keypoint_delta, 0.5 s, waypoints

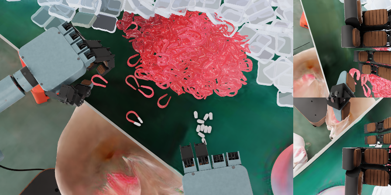R 97 723 81, 4 100 -7, -30 -5 -95, 51, tips -72 -71 110, -84 -132 118, -62 -146 116, -14 -82 62, 5 -92 53. L -102 727 307, 18 98 2, 53 -11 84, 17, tips -70 82 100, -72 115 108, -44 110 99, -12 82 61, 8 92 52. Camera 756, 1 94 33, 100 -1 0

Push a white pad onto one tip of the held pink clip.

R500496501493499477507501520t501494494i510521493m509522494r500500499l500500500 L500500500498500496502499504t500500500i500500500r500500500l500500501
